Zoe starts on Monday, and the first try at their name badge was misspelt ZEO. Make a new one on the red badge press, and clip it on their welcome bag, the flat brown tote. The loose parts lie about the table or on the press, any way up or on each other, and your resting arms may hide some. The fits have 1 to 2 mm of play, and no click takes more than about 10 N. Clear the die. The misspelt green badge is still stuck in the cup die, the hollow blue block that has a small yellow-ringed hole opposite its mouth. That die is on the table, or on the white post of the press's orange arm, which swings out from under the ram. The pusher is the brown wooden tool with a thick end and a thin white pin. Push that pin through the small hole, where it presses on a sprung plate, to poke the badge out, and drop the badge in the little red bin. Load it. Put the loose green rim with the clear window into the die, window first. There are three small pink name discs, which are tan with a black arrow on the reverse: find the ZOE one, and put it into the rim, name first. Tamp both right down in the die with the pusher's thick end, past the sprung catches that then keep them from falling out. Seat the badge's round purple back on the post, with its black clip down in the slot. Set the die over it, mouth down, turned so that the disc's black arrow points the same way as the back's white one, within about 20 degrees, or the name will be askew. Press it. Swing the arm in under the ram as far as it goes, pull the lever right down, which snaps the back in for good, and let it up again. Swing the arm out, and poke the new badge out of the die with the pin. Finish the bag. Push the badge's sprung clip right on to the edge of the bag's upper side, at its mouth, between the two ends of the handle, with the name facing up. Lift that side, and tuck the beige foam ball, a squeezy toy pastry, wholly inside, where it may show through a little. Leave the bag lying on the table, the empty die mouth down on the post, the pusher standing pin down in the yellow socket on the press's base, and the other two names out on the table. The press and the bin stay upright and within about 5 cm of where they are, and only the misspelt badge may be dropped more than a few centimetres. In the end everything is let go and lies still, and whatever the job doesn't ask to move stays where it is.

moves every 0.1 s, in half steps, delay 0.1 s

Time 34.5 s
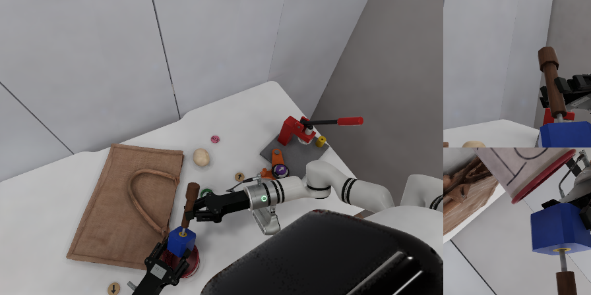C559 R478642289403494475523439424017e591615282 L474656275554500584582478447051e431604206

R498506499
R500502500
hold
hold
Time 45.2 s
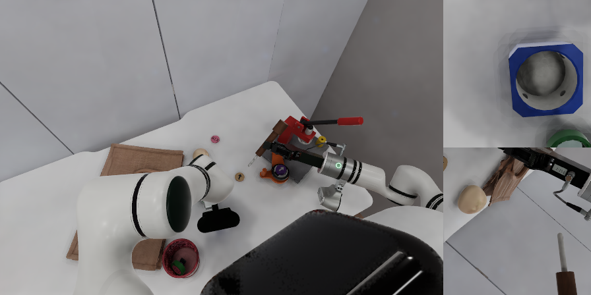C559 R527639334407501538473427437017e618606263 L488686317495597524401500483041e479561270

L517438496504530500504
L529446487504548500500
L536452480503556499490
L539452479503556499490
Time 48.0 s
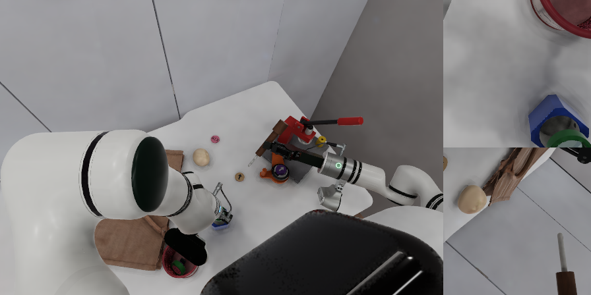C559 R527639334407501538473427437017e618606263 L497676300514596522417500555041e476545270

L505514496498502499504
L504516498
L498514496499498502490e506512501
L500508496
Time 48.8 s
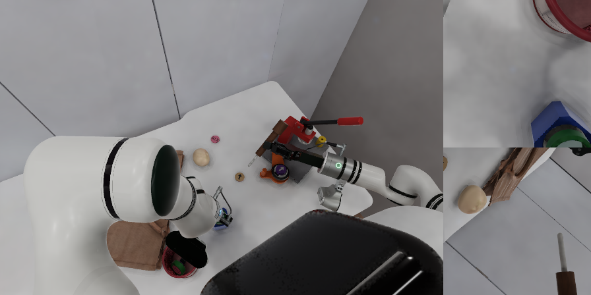C559 R527639334407501538473427437017e618606263 L498679300514597522417500555041e479547270

L501500498500500500504
hold
L501500498500500500490
L499502497
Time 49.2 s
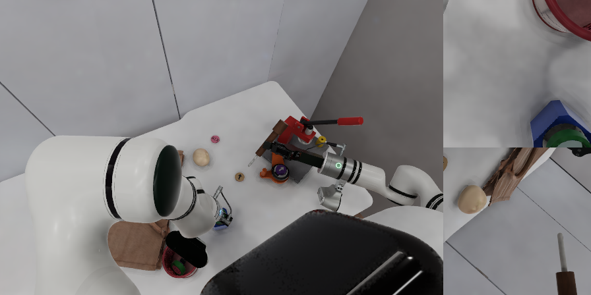C559 R527639334407501538473427437017e618606263 L498679300514596522417500555041e479547270

L501504498500500500504
L500504500e493506500
L499506502500500500490e492506502
L499508502
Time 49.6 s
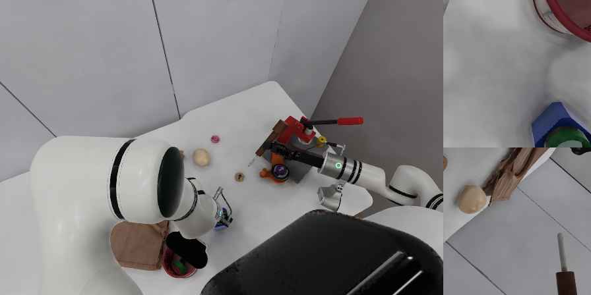C559 R527639334407501538473427437017e618606263 L498679300514596522417500556041e479548270

L501508498500500500504
L501510498
L500510500500500500490e494512501
L500506500e492508502
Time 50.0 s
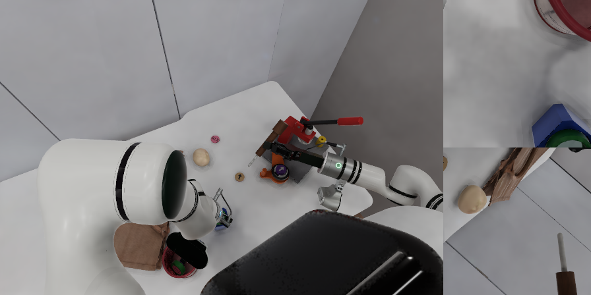C559 R527639334407501538473427437017e618606263 L498681299514596522417499556041e479549270

L500504500498498499504
hold
L496500502500500500490
L496498502
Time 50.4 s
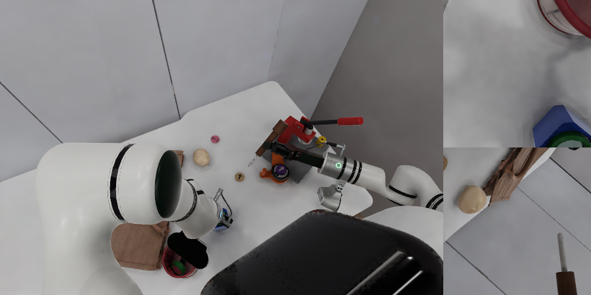C559 R527639334407501538473427437017e618606263 L498682299515597521417500556041e479550270

L498498503502500501504
hold
L503500499500502500490
hold
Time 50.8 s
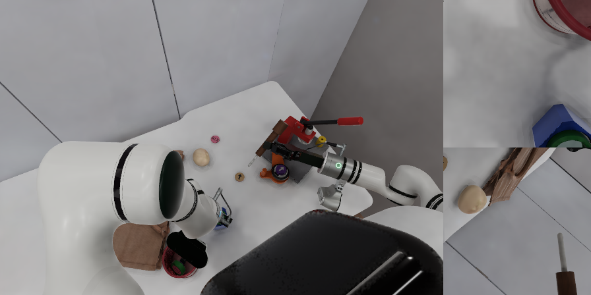C559 R527639334407501538473427437017e618606263 L498682299514597521417500556041e479550270

L497500501500500500504
hold
L499500502500500500490
L499500502500500500514
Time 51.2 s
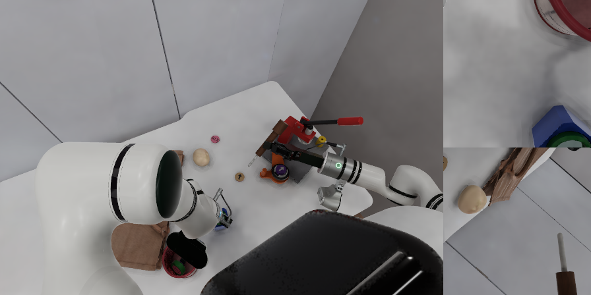C559 R527639334407501538473427437017e618606263 L498682299514597521417500556042e478550270

L500500500500500500510
L500500500500500500506
hold
hold
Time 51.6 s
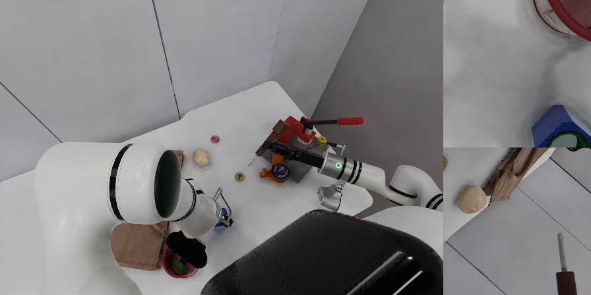C559 R527639334407501538473427437017e618606263 L498682300514597522417500556050e478549270

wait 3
L497480493
L495458490
L472436485499502502500
L454424476499504502500
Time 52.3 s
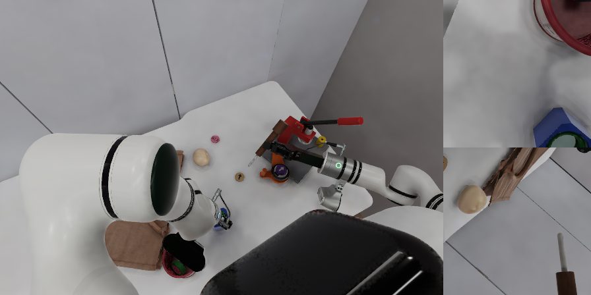C559 R527639334407501538473427437017e618606263 L496675296514597520418501557050e475542268

L431424467497506505500
L423426464497508505500
L415438462494506506500
L410448459494506506500
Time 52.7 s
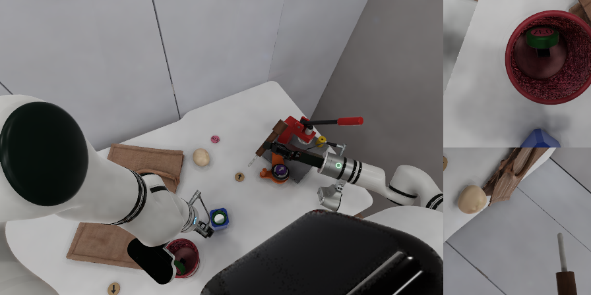C559 R527639334407501538473427437017e618606263 L481661287512598515422499563050e461529263

L405466453493506507500e411470454
L403480447493506507500e422480454
L406498447491504506500
L403514444491506506500
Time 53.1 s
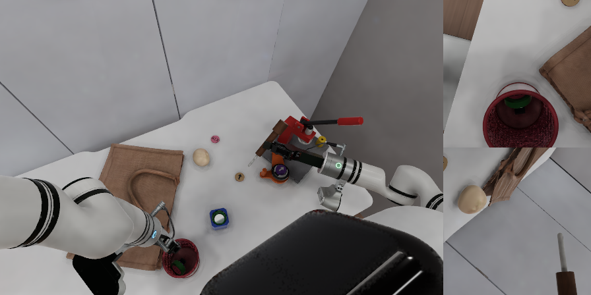C559 R527639334407501538473427437017e618606263 L460657275506599508428499570050e443526254

L409534446491506506500
L412546445491506506500
L418558449492506505500
L420566450494506506500e469552500
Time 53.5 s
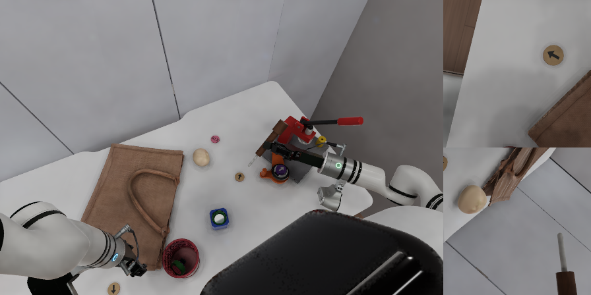C559 R527639334407501538473427437017e618606263 L441667265502600503432499574050e433532250

L440556456494504506500e481544505
L463542468494504501500
L481522486
L490508489e502504504
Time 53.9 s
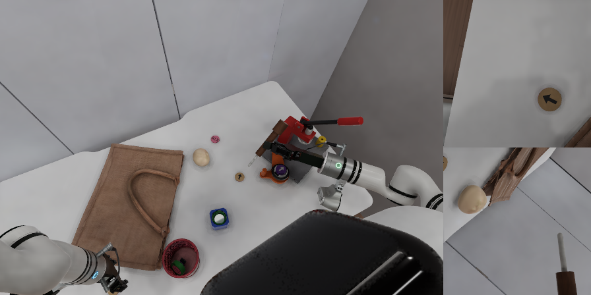C559 R527639334407501538473427437017e618606263 L434674259500600500435500576050e429538250

Le511496509
L503498507
L502498504
hold
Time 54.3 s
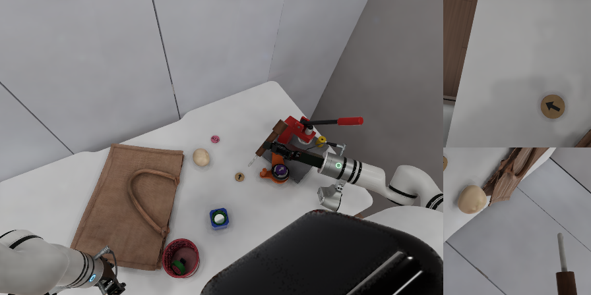C559 R527639334407501538473427437017e618606263 L434674260500600500434500575050e429538250

hold
hold
hold
hold
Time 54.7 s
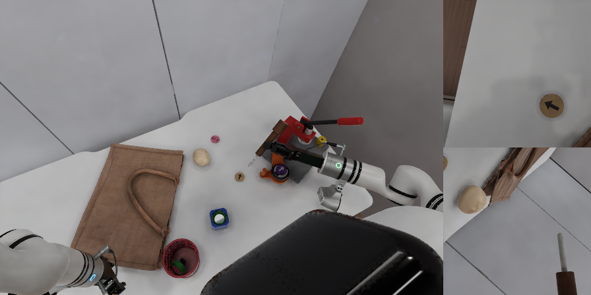C559 R527639334407501538473427437017e618606263 L434673260500600500434500575050e429539250

L496512495
L490522489
L479546477
L471562470
L478568470497500501494
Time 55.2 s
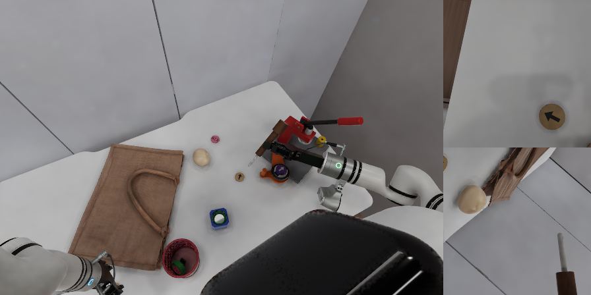C559 R527639334407501538473427437017e618606263 L430681257500600501434499575050e428545250

L486566477498502499494
L497546489499502497494
L498530487e504528505
L500516493e511516512
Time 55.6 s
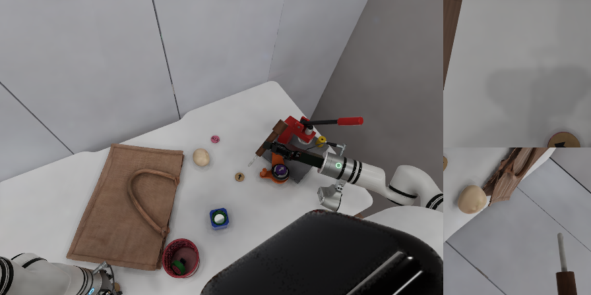C559 R527639334407501538473427437017e618606263 L427691254500600500437500577043e426554250

L503510502
L501504506
hold
L501500498500500500481
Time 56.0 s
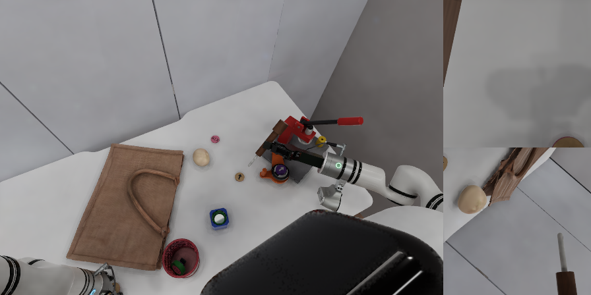C559 R527639334407501538473427437017e618606263 L428692254500600500435500576043e427555251

L501500498500500500481
L503502499500500500488
hold
hold
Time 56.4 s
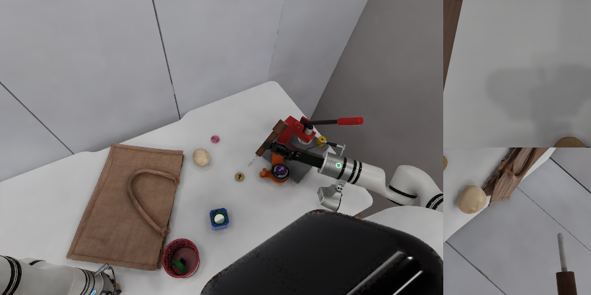C559 R527639334407501538473427437017e618606263 L428692254500600500435500576025e427555252

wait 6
L500496500500500500504
L500492500
L497486501500500500516
L496480502501500503515
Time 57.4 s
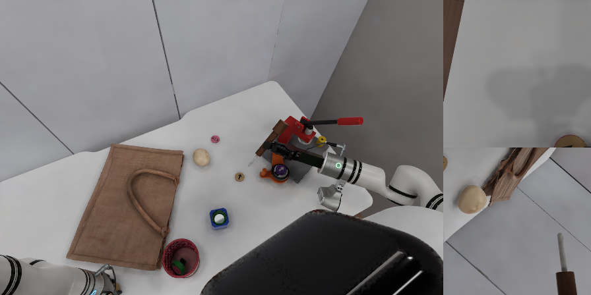C559 R527639334407501538473427437017e618606263 L428690254500600500435500576036e428553252

L501468506501500503519e510468506
L510458514500500500512e506458501
L517432525501504498507
L525410532
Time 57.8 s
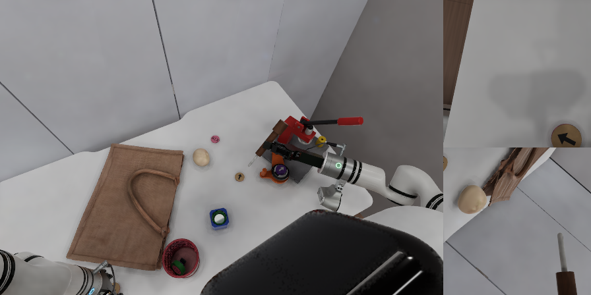C559 R527639334407501538473427437017e618606263 L431682255501600499435501576051e430545252

L527400540e531404496
L529400541e533406488
L518438528
L500478514
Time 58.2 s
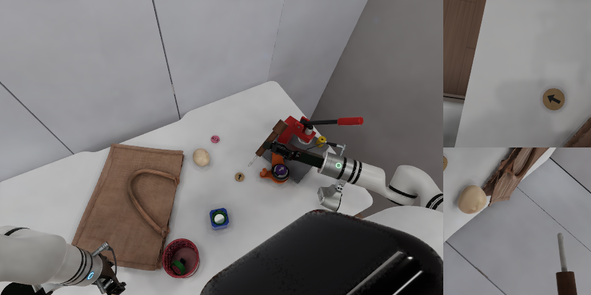C559 R527639334407501538473427437017e618606263 L437665262501600500435500576051e434531251

hold
hold
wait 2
L495520497
L491542492
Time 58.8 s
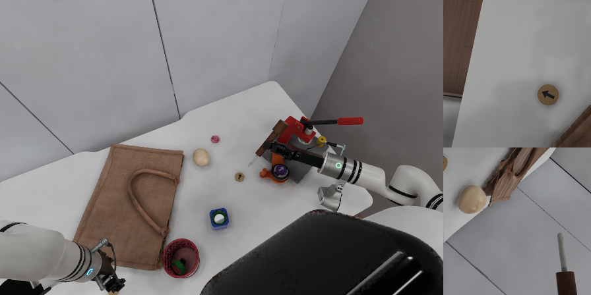C559 R527639334407501538473427437017e618606263 L435667262500600500435500576051e434532251

L493548489
L496544488
L497524493
L501508494
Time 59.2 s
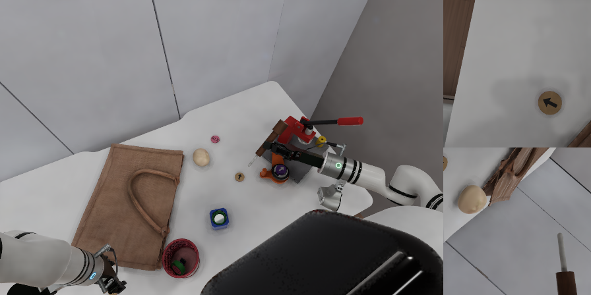C559 R527639334407501538473427437017e618606263 L434673260500600500435500576051e433537253

hold
hold
L496512495
L489522491
L476544478
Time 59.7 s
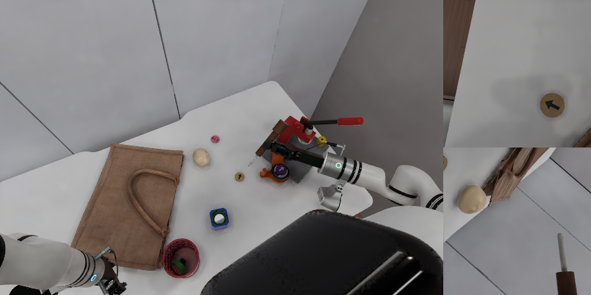C559 R527639334407501538473427437017e618606263 L433677259500600500435500576051e432542253

L470562469
L475568468499498502493e484566499
L485566474498500499493
L498548487499502497493
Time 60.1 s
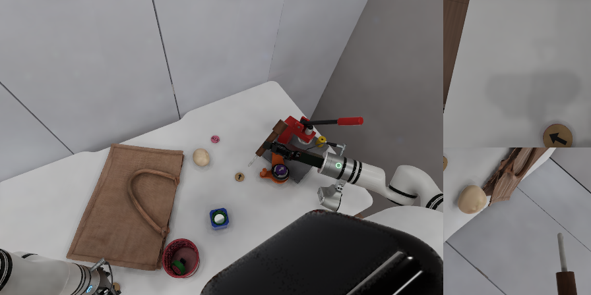C559 R527639334407501538473427437017e618606263 L428688256500600501435499576046e429550253

L498530487e499530502
L503516495
L502508501
L498504499
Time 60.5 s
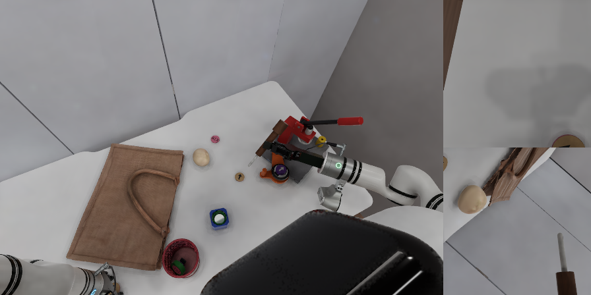C559 R527639334407501538473427437017e618606263 L428692254500600500434500575043e428555252

hold
L501502498499500502481
L500500500499500502481
L503500502500502500488
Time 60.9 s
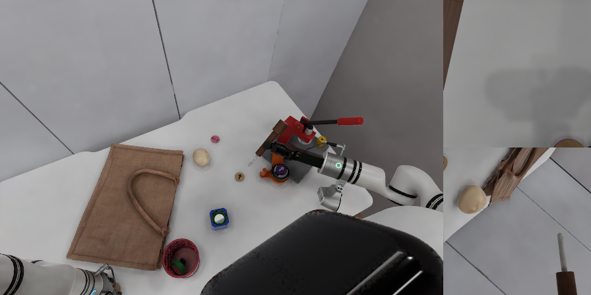C559 R527639334407501538473427437017e618606263 L428692254500600500434500575027e428556253

hold
hold
hold
hold
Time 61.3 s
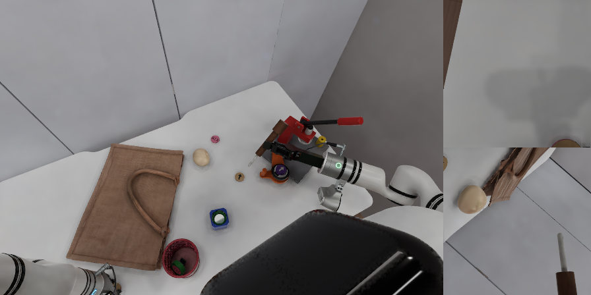C559 R527639334407501538473427437017e618606263 L428692254500600500435500576025e429556253

hold
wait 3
L500498500500500500518
L500496500500500500518
L500498500500500500512
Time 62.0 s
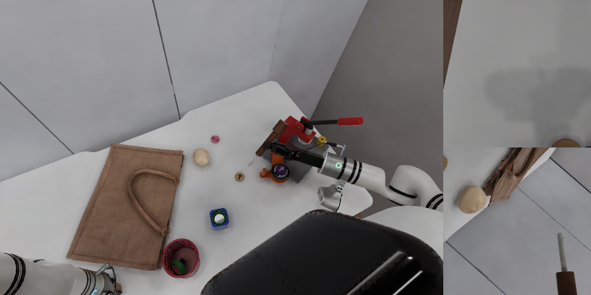C559 R527639334407501538473427437017e618606263 L428692254500600500435500576039e429555253

hold
hold
L497502501
L499504502
L500504500
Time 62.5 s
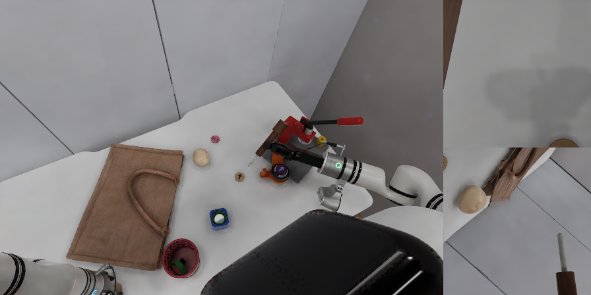C559 R527639334407501538473427437017e618606263 L428692254500600500435500576042e429555253

hold
hold
L500502500501500498482
L500502500501500498482
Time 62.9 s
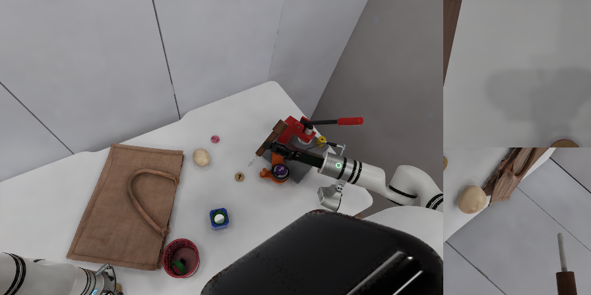C559 R527639334407501538473427437017e618606263 L428692255500600500435500576036e429556253

L497500498500500500488
L500500500500500500494
L502500501500500500494
L502500501500500500494
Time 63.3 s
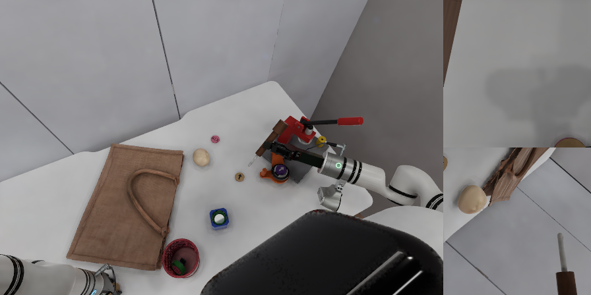C559 R527639334407501538473427437017e618606263 L428692254500600500435500576031e428554252

L502500501500500500504
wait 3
L500486500
L500472500
L504450512501500498500
L511436523503500495500
L529438556507500488500
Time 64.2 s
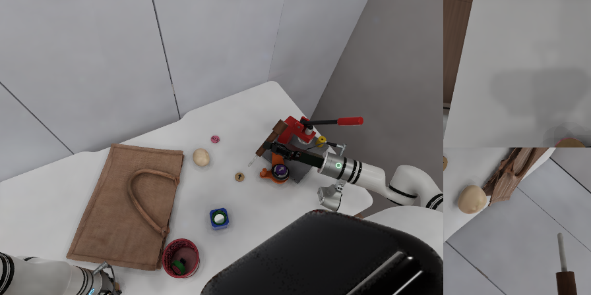C559 R527639334407501538473427437017e618606263 L431684256503600500435502576031e427549250

L544444574508498484500
L549446577507496481500
L550448571507498481500
L550450571507498481500
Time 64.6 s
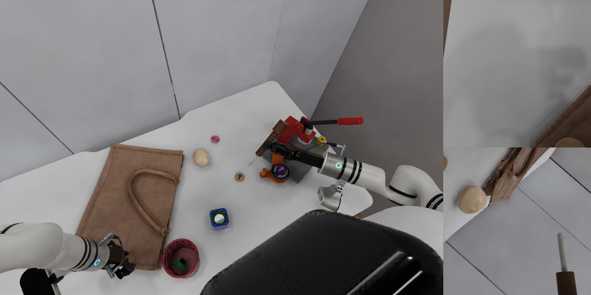C559 R527639334407501538473427437017e618606263 L444671275519598508436506577031e422544244

L552450572505498480500
L555450574506498478500
L558452574506498478500
L559454572506498478500
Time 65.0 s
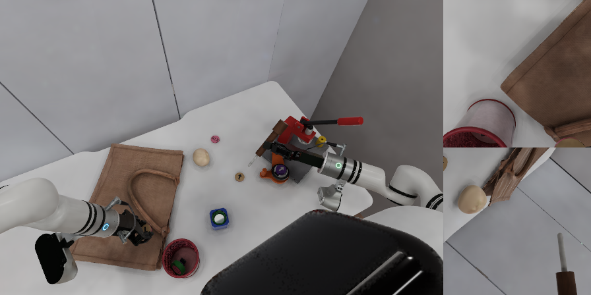C559 R527639334407501538473427437017e618606263 L455661290532594513436511576031e422545243

L561452573508500479500
L561452573506500478500
L563452577506502478500
L565452578508502479500
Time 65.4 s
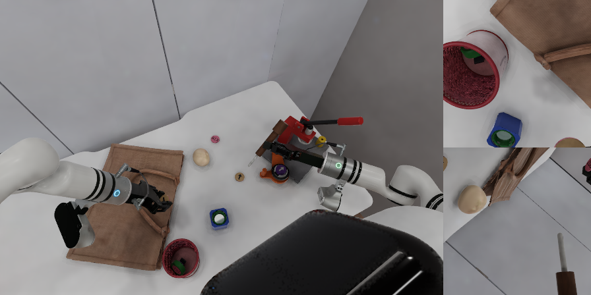C559 R527639334407501538473427437017e618606263 L466651306546587518438516577031e424548247

L567450574506502478500
L540472541503502488500
L518494509
L503502495
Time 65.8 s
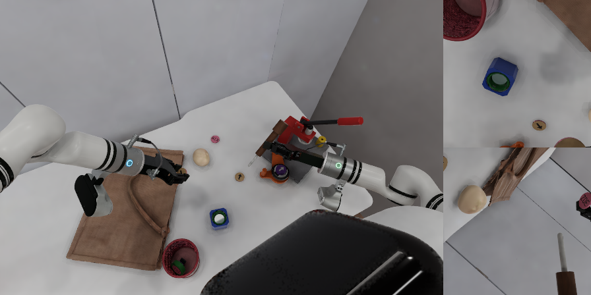C559 R527639334407501538473427437017e618606263 L475644316554582521440519578031e427552251

hold
hold
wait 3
L505506496502508504500
L514512490502518508500
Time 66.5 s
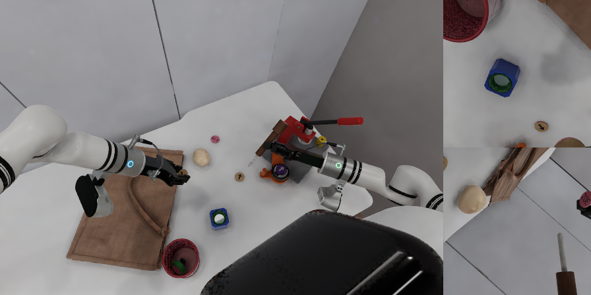C559 R527639334407501538473427437017e618606263 L475645315553582520442518579031e429552253

L530522478505536515500
L541530471508548521500
L547534466509554524500
L548534468509556524500
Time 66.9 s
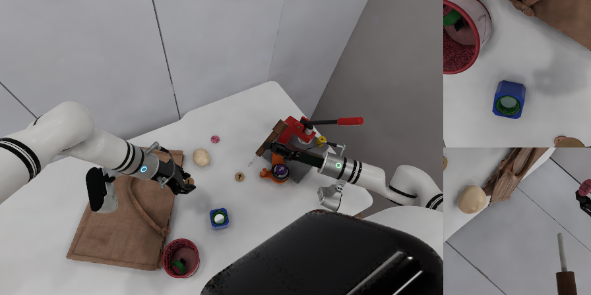C559 R527639334407501538473427437017e618606263 L481651310545589509467507594031e434551257

L547534470509556524500
L549534469509556524500
L551534468509556524500
L549534467509556524500
